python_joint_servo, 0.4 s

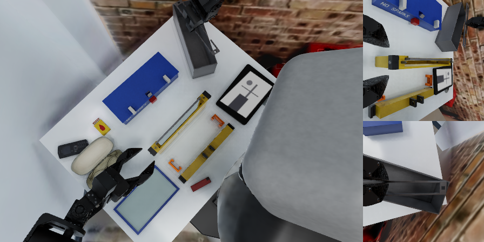R joints 69 -130 -48 -103 -155 17 -55, 480 -276 134, 23 -15 -96, -22 -97 10, 3. L joints 65 116 10 -109 48 -30 -23, 283 158 117, 0 -83 -56, -100 0 0, 52. Camera 183 100 854, 13 -14 -98, -72 -69 0
right.servo_j([1.200, -2.274, -0.842, -1.793, -2.697, 0.291, -0.960])
right.gripper.move(0.003)
left.servo_j([1.127, 2.016, 0.167, -1.906, 0.838, -0.523, -0.396])
left.gripper.move(0.052)

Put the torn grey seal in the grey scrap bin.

right.servo_j([1.250, -2.290, -0.881, -1.818, -2.859, 0.003, -1.111])
right.gripper.move(0.000)
